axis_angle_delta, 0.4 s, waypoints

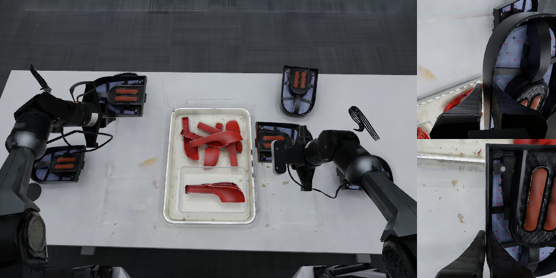R 293 -217 102, 22 15 -96, 97 1 23, 3. L 396 269 181, 45 -28 -85, 88 -3 48, 9. Camera 1 -2 856, 43 1 -90, 0 -100 -2

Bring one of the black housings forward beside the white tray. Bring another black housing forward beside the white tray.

right position: -12.9 -2.8 -1.9; rotation: -0.02 0.97 -0.23 6.4; gripper: 0.0
left position: -11.3 4.5 -3.7; rotation: 0.97 -0.08 0.21 2.9; gripper: 0.0
